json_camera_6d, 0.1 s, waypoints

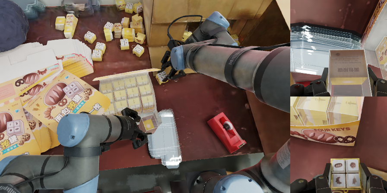R 79 -93 808, -59 56 58, -42 -83 37, 42. L 2 114 663, 56 13 82, -35 -86 38, 51. Camera 747, 5 -42 -90
{"right": {"position": [0.079, -0.093, 0.808], "rotation": [-0.687, 0.024, -0.726, -0.423, -0.826, 0.372], "gripper": 0.042}, "left": {"position": [0.002, 0.114, 0.663], "rotation": [-0.750, 0.500, 0.432, -0.353, -0.856, 0.377], "gripper": 0.051}}

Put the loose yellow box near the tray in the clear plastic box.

{"right": {"position": [0.092, -0.109, 0.788], "rotation": [-0.684, 0.033, -0.729, -0.429, -0.826, 0.366], "gripper": 0.001}, "left": {"position": [0.002, 0.113, 0.663], "rotation": [-0.753, 0.500, 0.428, -0.353, -0.856, 0.378], "gripper": 0.011}}
